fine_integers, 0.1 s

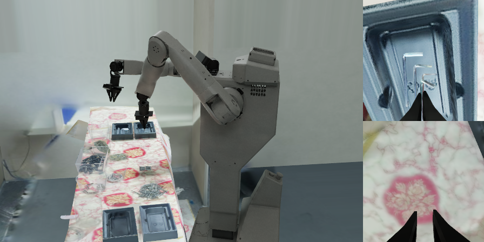R 752 -253 127, 12 19 -97, 98 -15 9, 18. L 488 -69 35, 2 -11 -99, -98 -20 0, 2. Base. Head 22 56. Camera -176 2013 866, 20 -92 -34, -98 -21 0
75170,-25328,12727,-23116,-19976,-3271,1795,48785,-6856,3465,23738,-19414,1240,186,0,0,0,3800,9822

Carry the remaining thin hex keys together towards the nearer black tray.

75166,-25330,12751,-23113,-19967,-3241,1788,48804,-6907,2565,23792,-19366,1293,0,-1,0,-2,3800,9841
